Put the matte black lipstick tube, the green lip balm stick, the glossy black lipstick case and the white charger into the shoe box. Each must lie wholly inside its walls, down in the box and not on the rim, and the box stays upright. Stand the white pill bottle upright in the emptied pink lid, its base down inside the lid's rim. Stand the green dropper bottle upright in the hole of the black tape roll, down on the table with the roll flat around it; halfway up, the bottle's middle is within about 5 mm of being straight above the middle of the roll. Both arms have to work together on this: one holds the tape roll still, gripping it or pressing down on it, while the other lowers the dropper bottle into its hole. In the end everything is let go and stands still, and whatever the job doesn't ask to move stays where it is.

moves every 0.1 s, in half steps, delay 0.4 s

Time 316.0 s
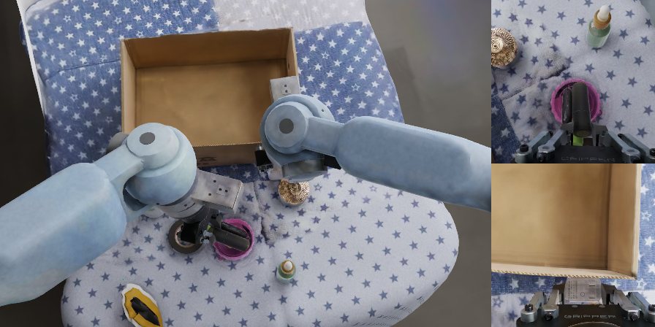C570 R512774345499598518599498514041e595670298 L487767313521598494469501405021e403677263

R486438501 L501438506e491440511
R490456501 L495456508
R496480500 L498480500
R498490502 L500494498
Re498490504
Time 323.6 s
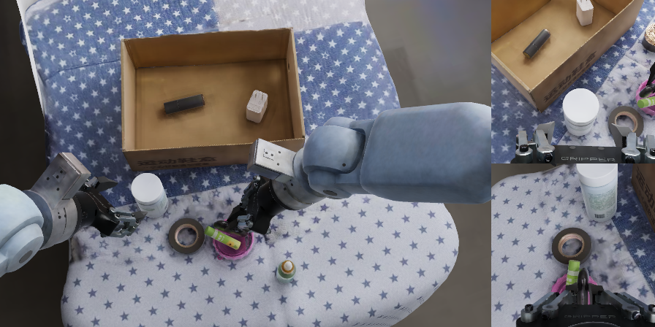C570 R490771316450586492515518597014e584636303 L456750324535586538572502430067e376650233

R492442503
R494430501
R496440500
R498458500e523484488
R498480498e517498494
R498492500
hold
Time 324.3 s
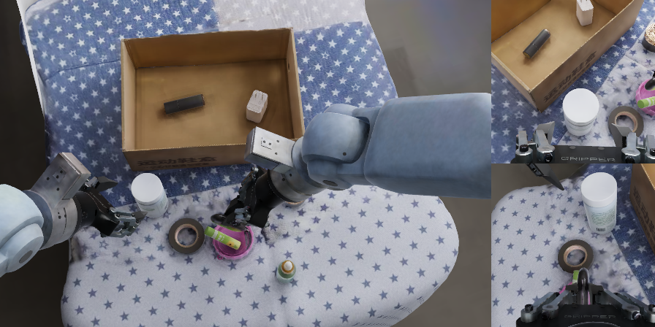C570 R489760317450586493515517597014e586630301 L456750324535586538572502430067e376650233

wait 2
R500490516500500498490
R499480534503500494490
R492460574507500491490
R490446597507498489490
R490438618509500487490
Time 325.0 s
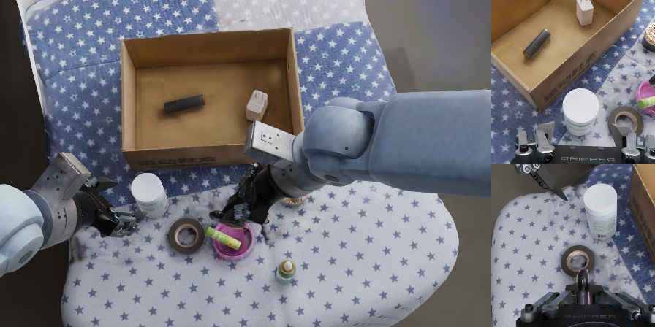C570 R489756317450586492515518597014e587628300 L456750324535586538572502430067e376650233

R494438620509500487490
R491444622510500485490
R493450626510502483490
R495508606510500483490
R499566588512500481490
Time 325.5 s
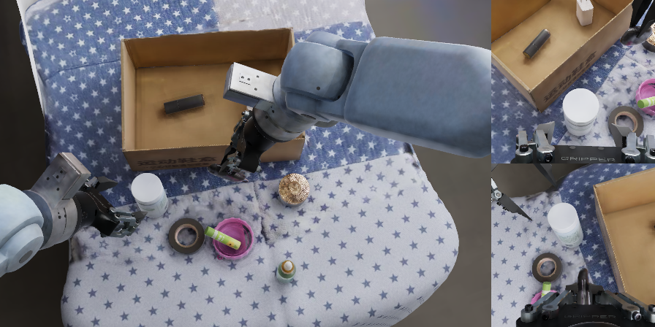C570 R488745335460591494515513598014e578622300 L456750324535586538572502430067e376650233

R503612551506500481490
R500616536506500484490
R503602526505500488490
R502586520505500490490e475574509
R501564514505500494490e489560505
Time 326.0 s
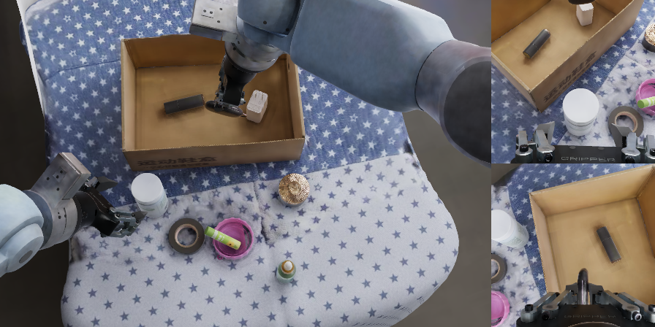C570 R486748360475597501515503599014e559626304 L456750324535586538572502430067e376650233

R495552506
R498526504500502500516
R498508504500502500516
R498500504500500500513
hold
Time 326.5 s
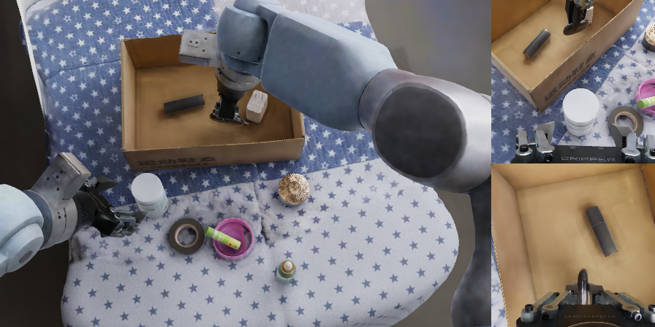C570 R487770364483598505515498599014e550644306 L456750324535586538572502430067e376650233

hold
hold
hold
hold
hold
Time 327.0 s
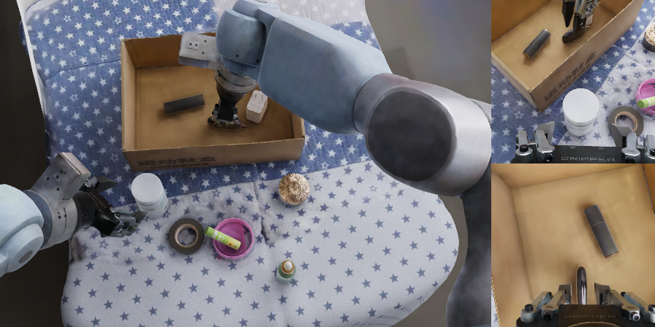C570 R487772365483598504515498599028e549646306 L456750324535586538572502430067e376650233

R500472498
R500444496
R501406488503506506500
R501386474507510511500
R503384452507510511500
R499390434507508511500
R504446404507508513522
R508494380507510513522
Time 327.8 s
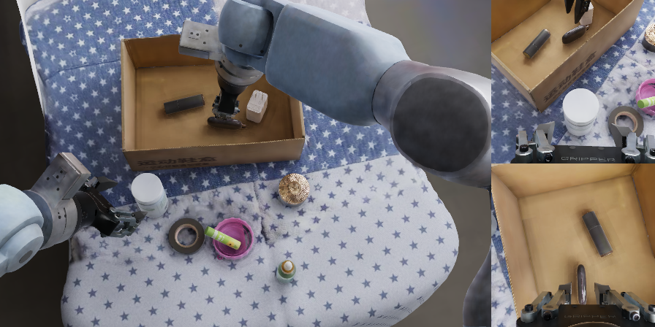C570 R488759364481598507519496598028e555636306 L456750324535586538572502430067e376650233

R513538359503508510515e568492483
R506544364503506510500e543496488
R517552371503508508500
R519552373505508509500
R515550375503508508500
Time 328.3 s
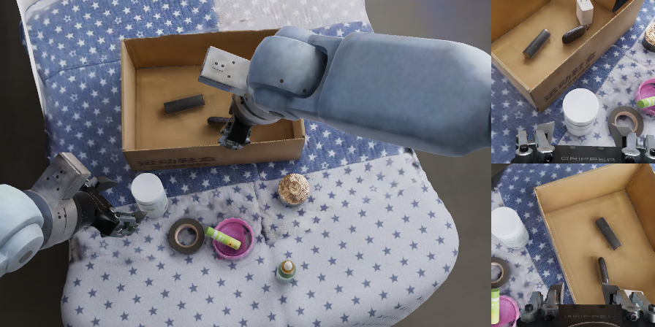C570 R490745346472594519531490595048e578622300 L456750324535586538572502430067e376650233

R512546383501506508500
R510532419499504506500
R507520448
R502506482
R501502492
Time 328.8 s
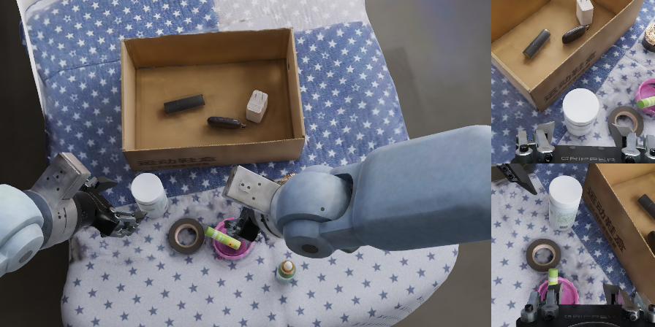C570 R493757316466589529541486590050e587627299 L456750324535586538572502430067e376650233

hold
hold
R483514508500502500477
R464530516500502500477
R453544523500500500484
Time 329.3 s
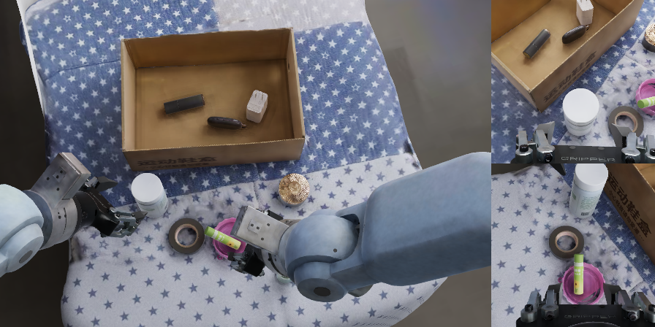C570 R494760309465589528541488590050e588631300 L456750324535586538572502430067e376650233

R457550528
R474534517
R487522513e493530505
R487522511e496530504
R493516507500502500480
